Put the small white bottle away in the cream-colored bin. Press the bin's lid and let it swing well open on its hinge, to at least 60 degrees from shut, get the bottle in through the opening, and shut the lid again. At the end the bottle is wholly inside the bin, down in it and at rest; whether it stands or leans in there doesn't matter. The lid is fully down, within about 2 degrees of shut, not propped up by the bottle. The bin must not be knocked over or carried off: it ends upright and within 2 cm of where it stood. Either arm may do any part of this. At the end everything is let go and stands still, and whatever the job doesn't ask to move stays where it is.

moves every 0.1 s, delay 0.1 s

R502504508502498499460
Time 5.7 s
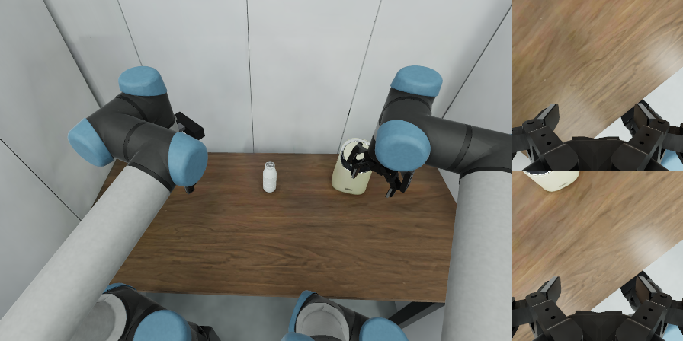C549 R572640356501600499573499432085 L449640361501600500571499430085

R504507516503496498460
R509516536507492496460
R513525554511488494490
R517535574514483492460
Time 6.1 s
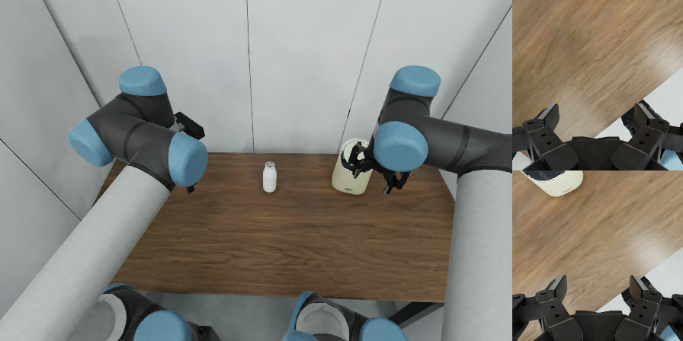C549 R573641360503600502575499434064 L449640361501600500571499430085

R520542588517480491460
R522546597519478490460
R523548602520477489460
R522547599520477490466
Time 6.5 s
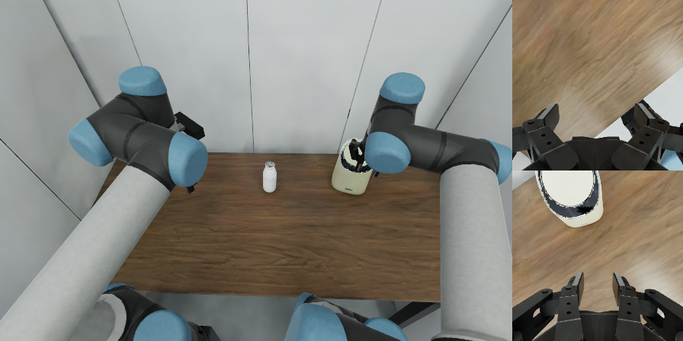C549 R578650380509598517584502446027 L449640361501600500571499430085

R521546595519478490480
R517539578516482492493
R513532562512486493495
R508523540508490496500
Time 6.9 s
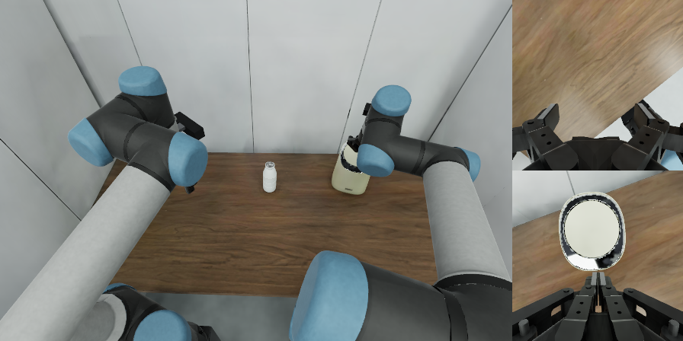C549 R584659403513593534592502462001 L449640361501600500571499430085

R504515524504494497500
R501510512502497499500
R500507505
R499506502
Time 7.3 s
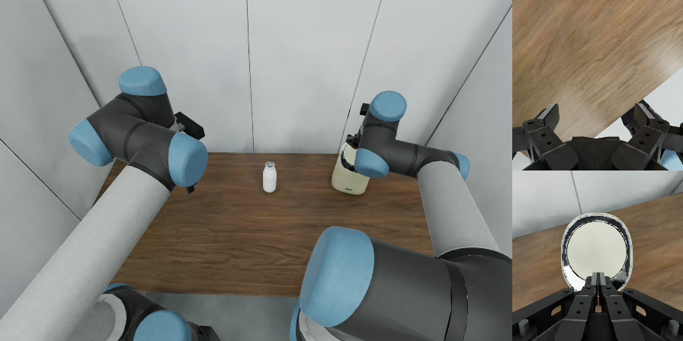C549 R586663410513591540595500468001 L449640361501600500571499430085

R498505500
R498504499
R499503499
R499502499
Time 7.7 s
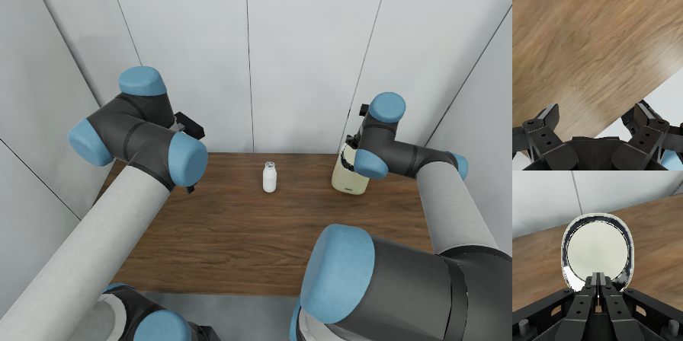C549 R586664411513591540595501468001 L449640361501600500571499430085

hold
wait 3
R502505504
R503511508
R505522514
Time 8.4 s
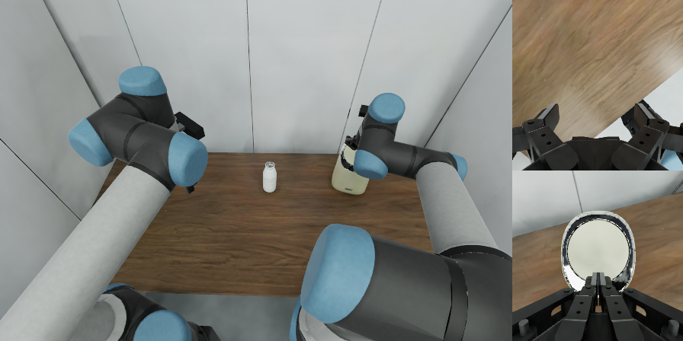C549 R586665411513591540595501468001 L449640361501600500571499430085

R506532519500499500499
R506535517
R504535514
R503529509
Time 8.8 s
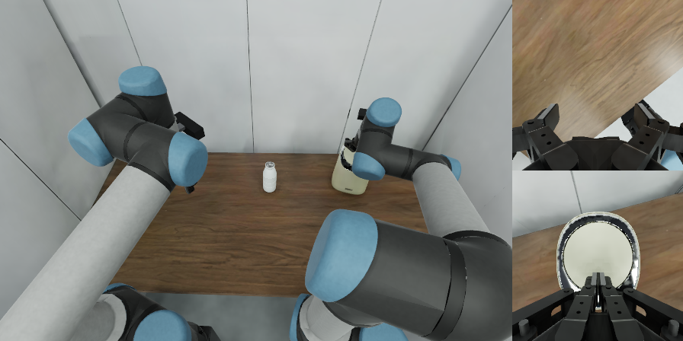C549 R587671414513591540595501468001 L449640361501600500571499430085

R501522504
R500516501
R500511499
R500508499
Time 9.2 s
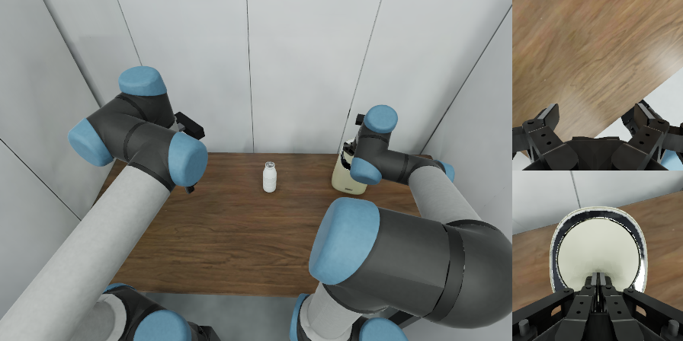C549 R587677416513591540595501469001 L449640361501600500571499430085

R500506499
R500506499
R500506498
R500503499
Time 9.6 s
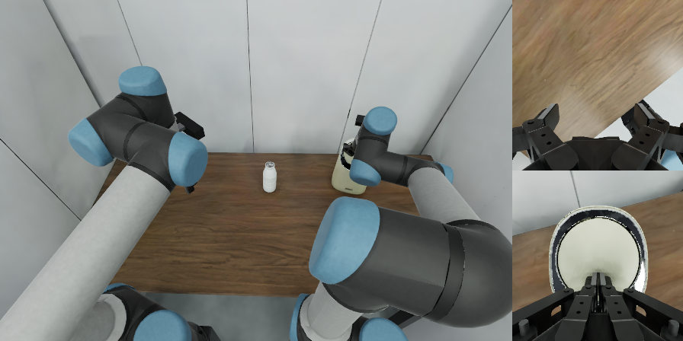C549 R588677416513590541595501469001 L449640361501600500571499430085

R500500500
R500495500
R500491500
R499482496
R498474492
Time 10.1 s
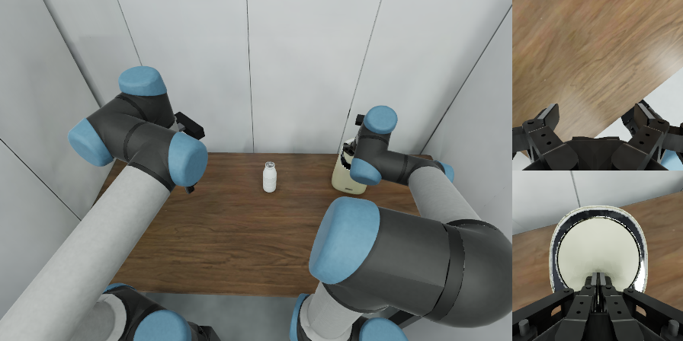C549 R587677416513591540595501469001 L449640361501600500571499430085

R495465483
R493459476
R493461475
R494466477
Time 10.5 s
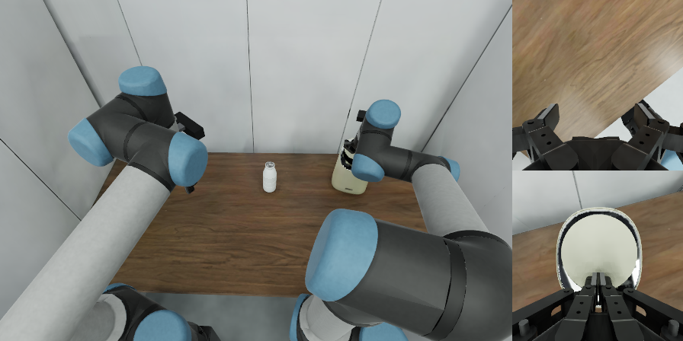C549 R586670413512591539595501469001 L449640361501600500571499430085

R496475483
R498483489
R500489494
R501492497
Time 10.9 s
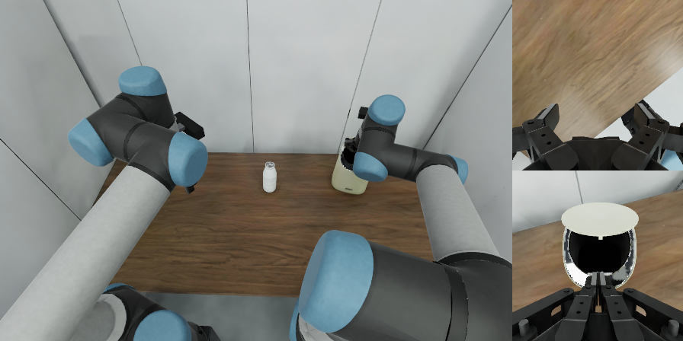C549 R584664408512591539595501469001 L449640361501600500571499430085

R502494499
R502496500
R502497500
hold
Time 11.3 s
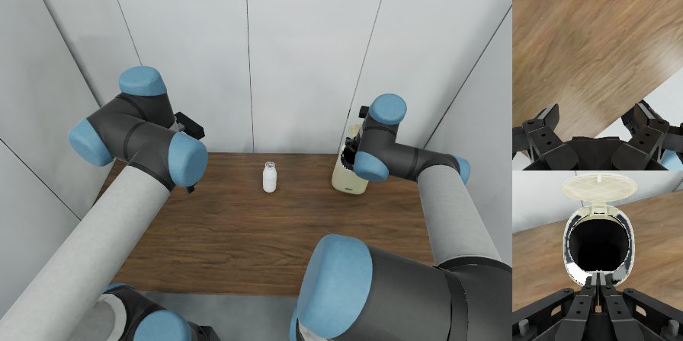C549 R585663407512591540595501469001 L449640361501600500571499430085

hold
hold
hold
hold
R492502501500500500540
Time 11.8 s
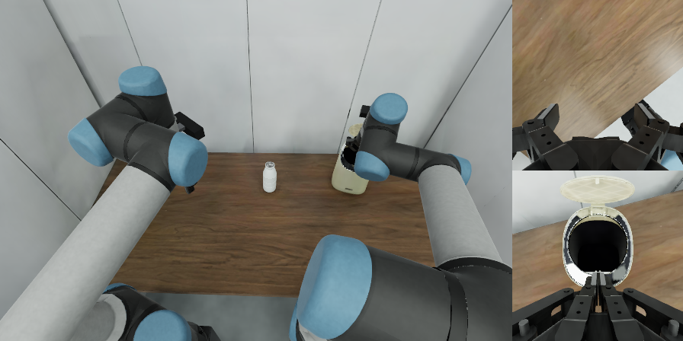C549 R585662407513591540595501469001 L449640361501600500571499430085

R485502501500500500540
R467504500500500500540
R451506500500500500540
R430508499500500500540
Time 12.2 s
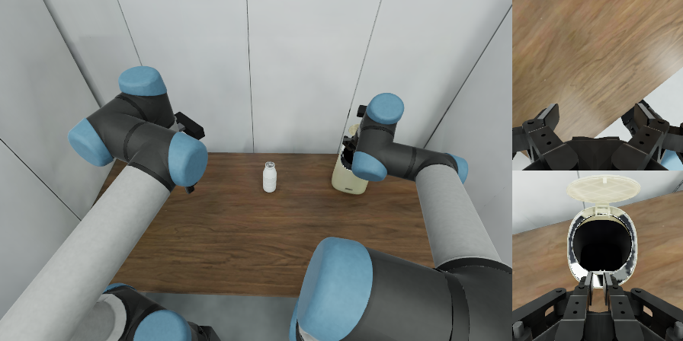C549 R582662408513591540595501469021 L449640361501600500571499430085

R415510499499500500533
R404512498499500500521
R398513498499500500521
R395513498500500500511
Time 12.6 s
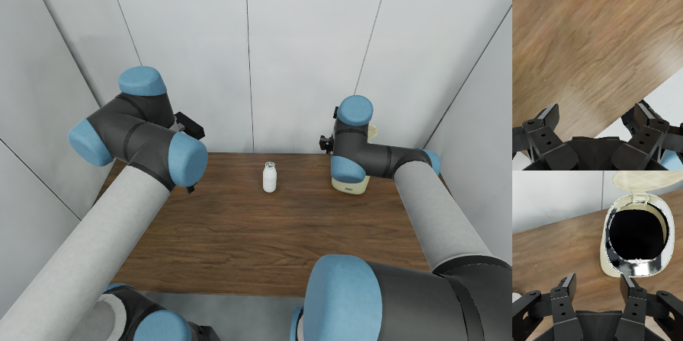C549 R563664408513591540595501469055 L449640361501600500571499430085

R394512498
R393512498
R393511498
R400511498
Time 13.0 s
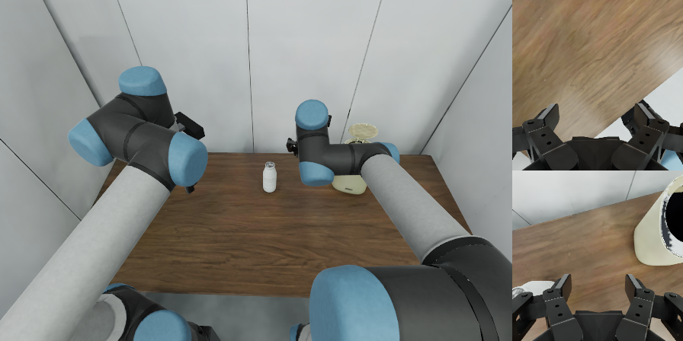C549 R539667408513591540595501468062 L449640361501600500571499430085

R406510498
R424509498
R439508498
R460506499
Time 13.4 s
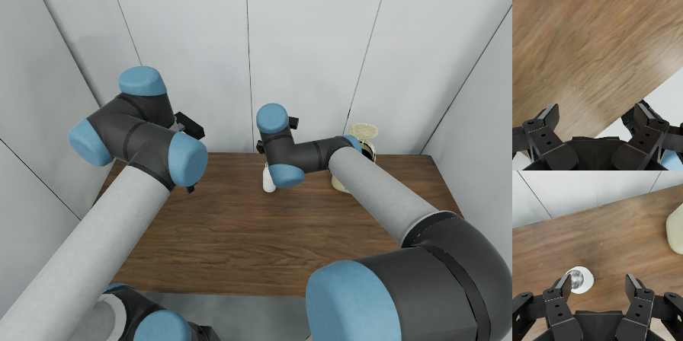C549 R517668409512591540595501468062 L449640361501600500571499430085

R475505499
R486504499
R493503499
R496503499
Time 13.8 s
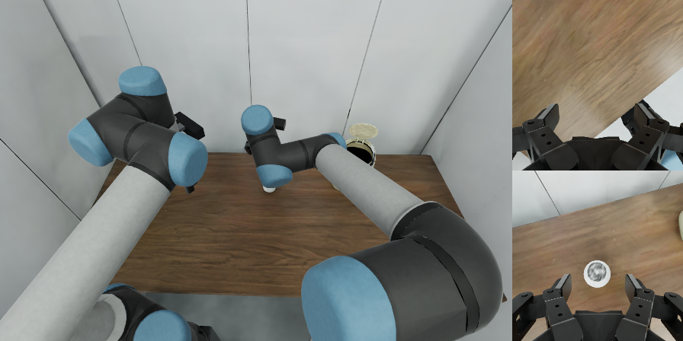C549 R509669409512591541595501468062 L449640361501600500571499430085

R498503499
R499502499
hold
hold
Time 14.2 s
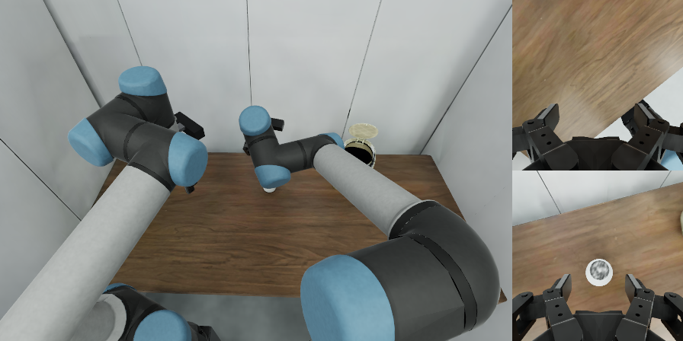C549 R508670408513591540595501469062 L449640361501600500571499430085

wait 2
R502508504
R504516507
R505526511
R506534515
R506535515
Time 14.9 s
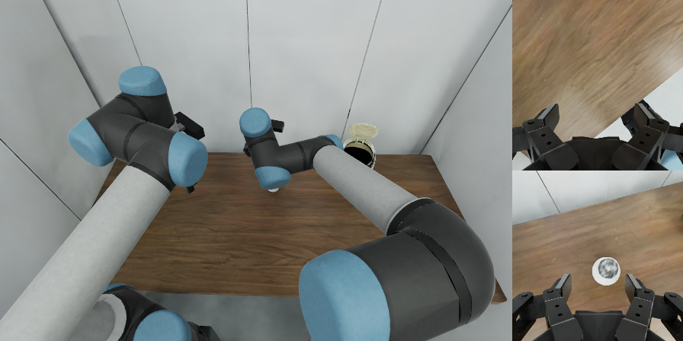C549 R509673410513591540595501469062 L449640361501600500571499430085

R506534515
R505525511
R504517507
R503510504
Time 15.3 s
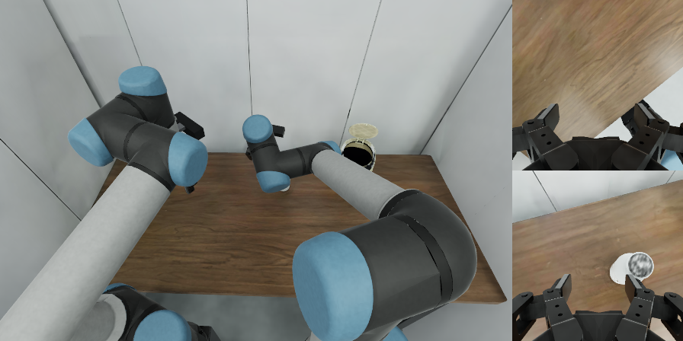C549 R510680413513591540595501469062 L449640361501600500571499430085

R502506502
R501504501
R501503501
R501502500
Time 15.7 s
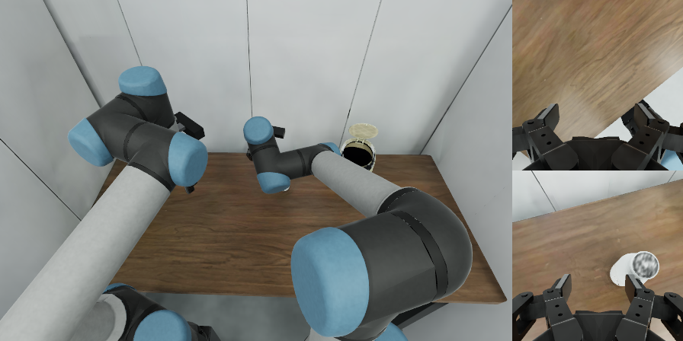C549 R510682414513591540595501469062 L449640361501600500571499430085

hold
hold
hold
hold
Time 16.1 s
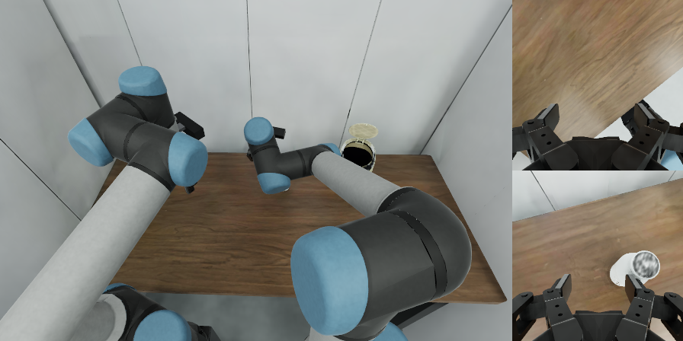C549 R510682414513591540595501469062 L449640361501600500571499430085

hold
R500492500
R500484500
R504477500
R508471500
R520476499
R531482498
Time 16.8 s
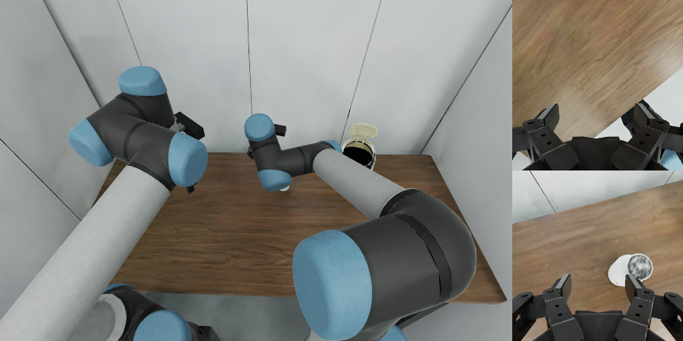C549 R511679413513591540595500469062 L449640361501600500571499430085

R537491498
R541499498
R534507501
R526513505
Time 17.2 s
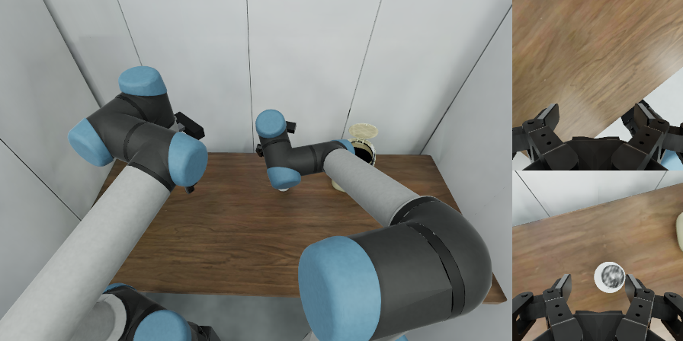C549 R519677413513591540595500469062 L449640361501600500571499430085

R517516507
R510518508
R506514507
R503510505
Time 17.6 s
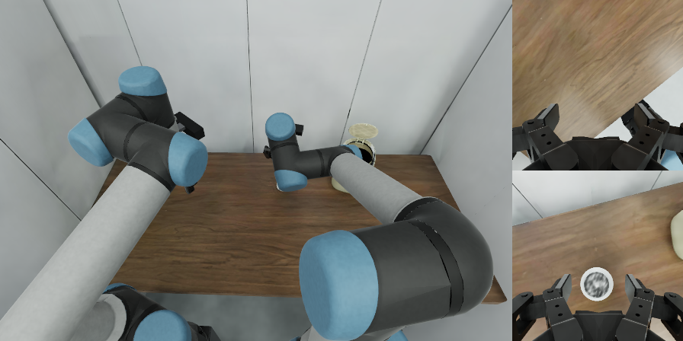C549 R524680414513591540595501469062 L449640361501600500571499430085

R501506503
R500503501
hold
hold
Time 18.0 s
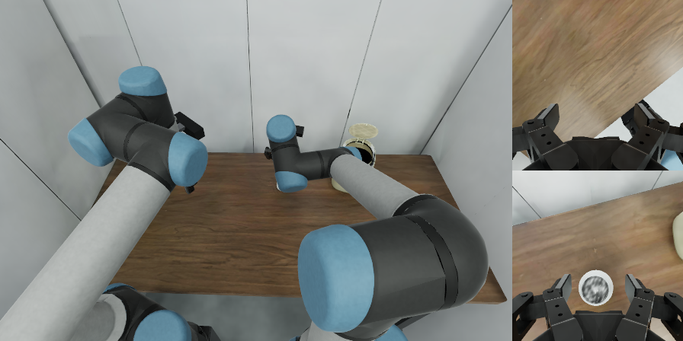C549 R525682415513591540595501469062 L449640361501600500571499430085

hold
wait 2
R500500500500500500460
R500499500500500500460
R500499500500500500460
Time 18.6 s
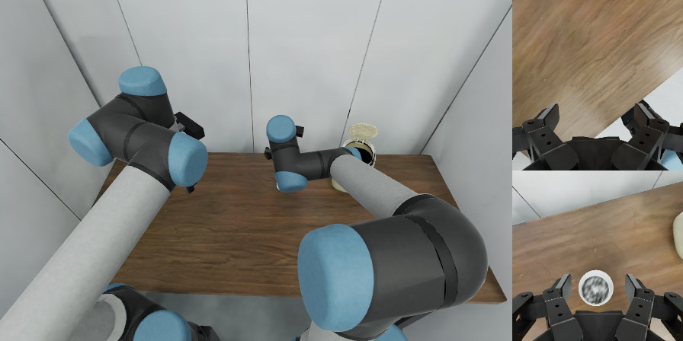C549 R525682415513591540595501469062 L449640361501600500571499430085

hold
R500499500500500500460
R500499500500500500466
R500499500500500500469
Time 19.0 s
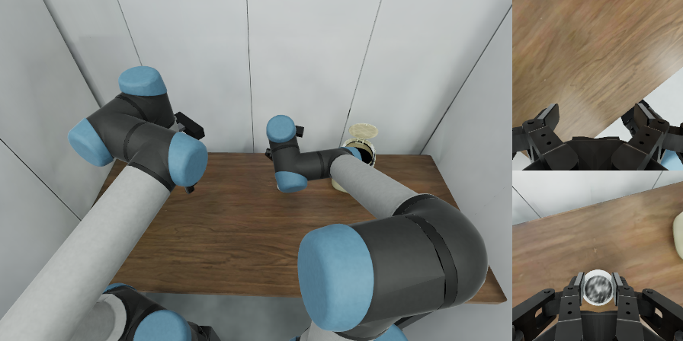C549 R525682415513591540595501469031 L449640361501600500571499430085

R500499500500500500469
R500491500500500500469
R500482500
R508464500
R515448500
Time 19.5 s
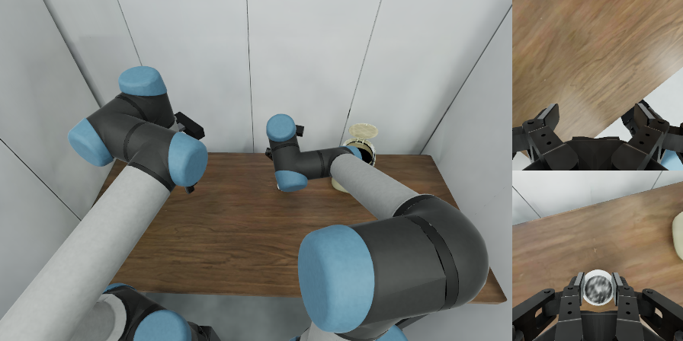C549 R525681415513591540595500469031 L449640361501600500571499430085

R536438499
R553432498
R570430497
R582429496
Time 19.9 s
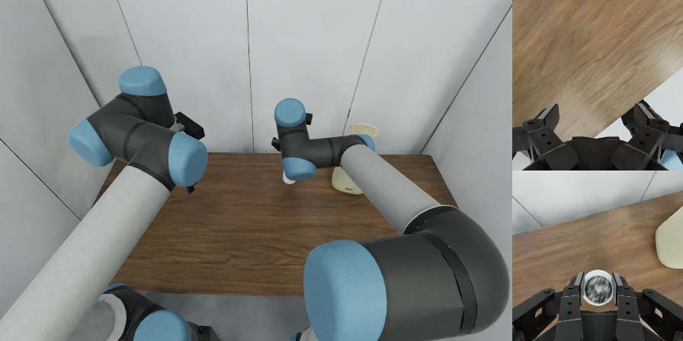C549 R532668415513591539595500469031 L449640361501600500571499430085

R590430497
R595431498
R600438505
R603444511
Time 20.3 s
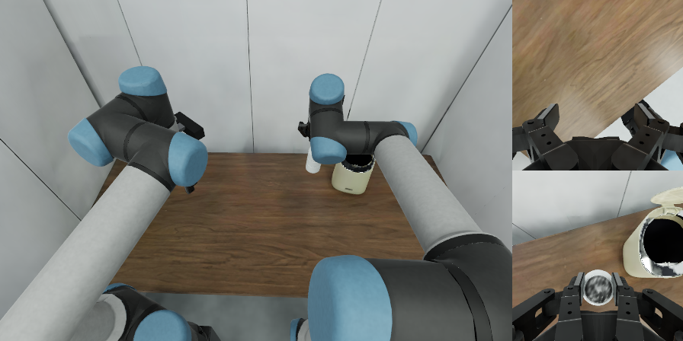C549 R552652414513591539595501469031 L449640361501600500571499430085

R601457519
R597468526
R580479526
R565488524
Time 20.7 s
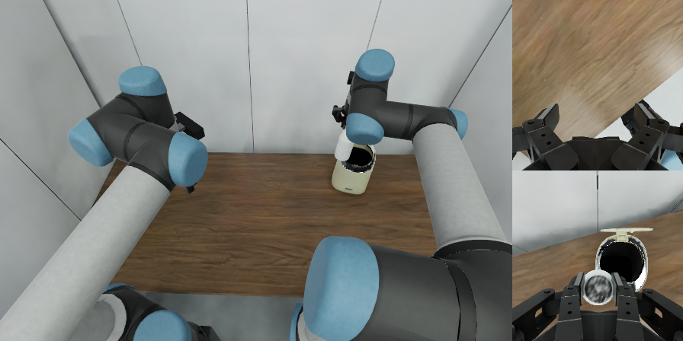C549 R576641417512591540595501469031 L449640361501600500571499430085

R544494518
R527497511
R515499507
R508500504
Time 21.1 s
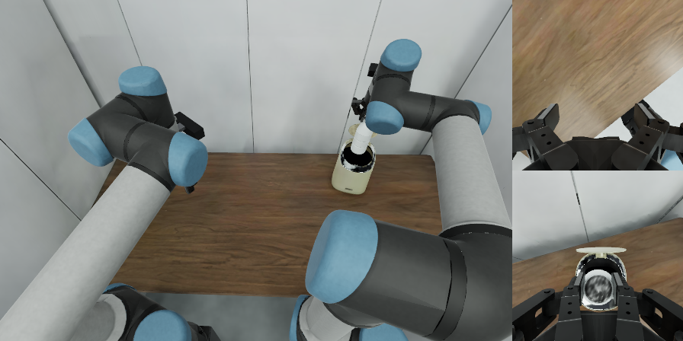C549 R588639422513591540595501469031 L449640361501600500571499430085

R504500502
R502500502
hold
hold
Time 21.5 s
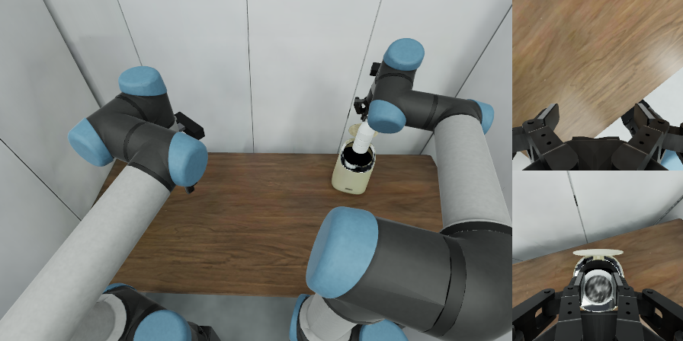C549 R589639422513591540595501469031 L449640361501600500571499430085

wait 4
R500507500
R500515501
R501530503
R501543504
R502554506
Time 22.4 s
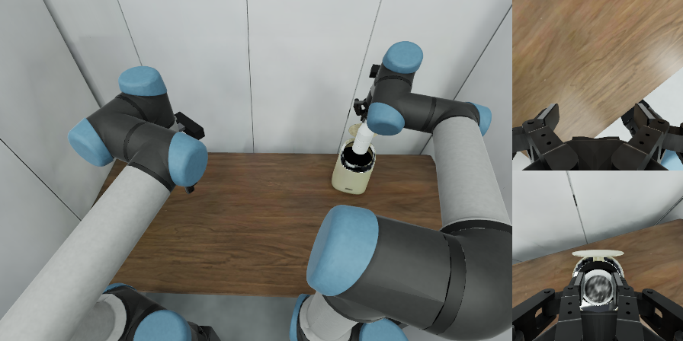C549 R590641423513591540595501469031 L449640361501600500571499430085

R502560507
R502564508
R502566508
R502566508
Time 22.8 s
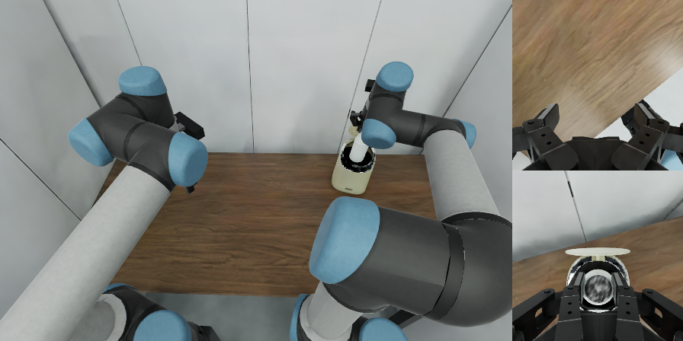C549 R591654425513591540595501469031 L449640361501600500571499430085

R502567508
R502564507
R501561507
R500550504
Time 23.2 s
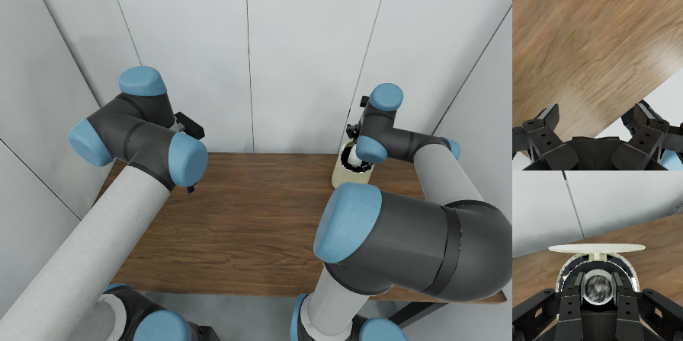C549 R592670427513591540595501468031 L449640361501600500571499430085

R500540502
R499527500
R499517499
R498510499
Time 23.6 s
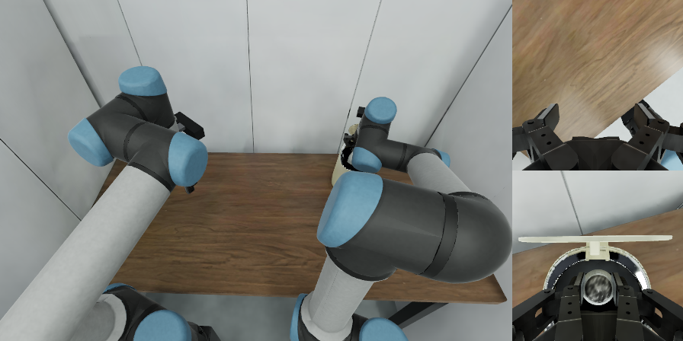C549 R592679428513591540595501468031 L449640361501600500571499430085

R498506499
R498504499
R499502499
R499501499
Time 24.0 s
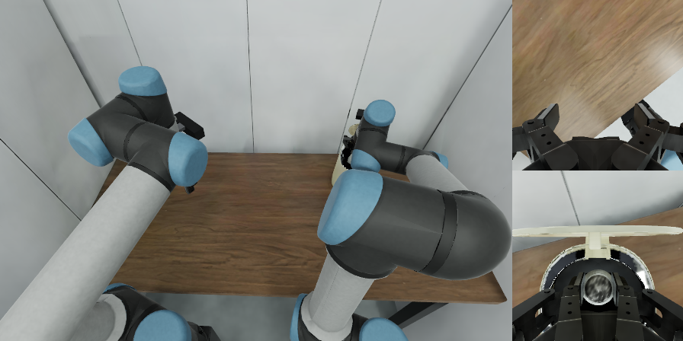C549 R592681428513590541595501468031 L449640361501600500571499430085

hold
R499501499
R499501499
R499501499
R499501499
R499501499
R499501499
R499501499
R499501499499500500516
R499501499499500500516
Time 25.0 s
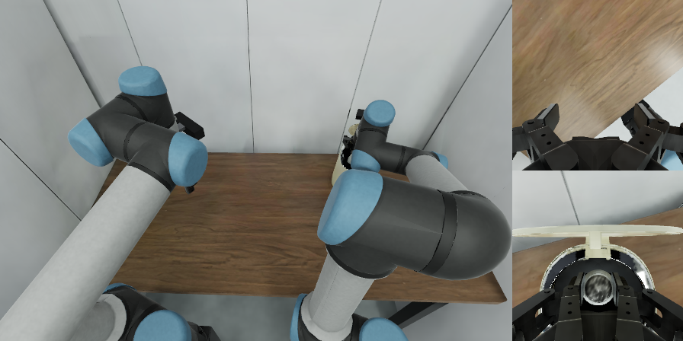C549 R592681428513590541595501468031 L449640361501600500571499430085

R499501499499500500516
R499501499499500500516
R498495496499499500513
R497488493
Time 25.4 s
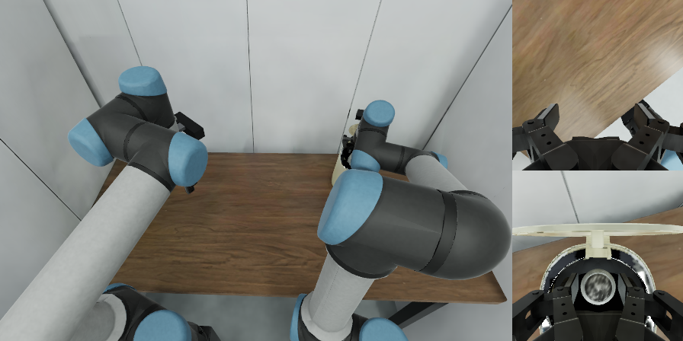C549 R592681428513591540595500468047 L449640361501600500571499430085

R496474490
R495461487
R496441488
R497424490
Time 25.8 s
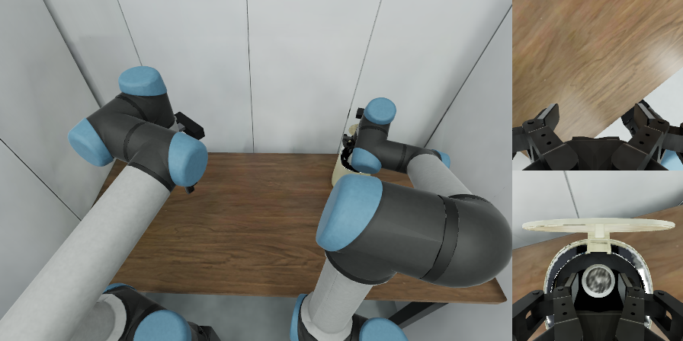C549 R591678426513591539595500469046 L449640361501600500571499430085

R498416493
R499413496
R499425498
R500437498
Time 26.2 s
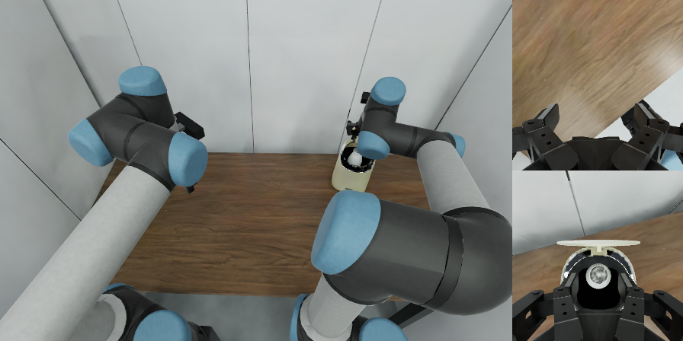C549 R590661424513591539595500469046 L449640361501600500571499430085

R500456499
R500470499
R500481499
R500487499
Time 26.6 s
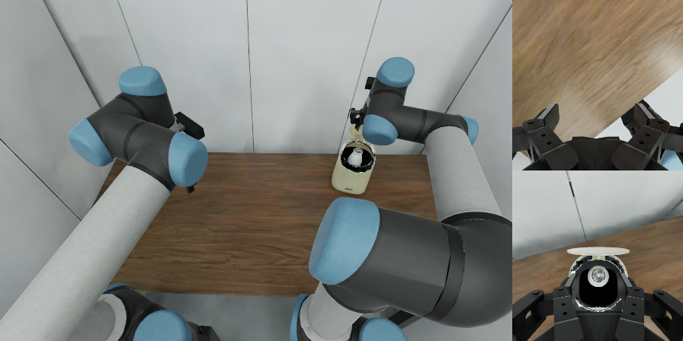C549 R590650424513591539595500469046 L449640361501600500571499430085

R500490499
R500491499
R500493500
R500495500
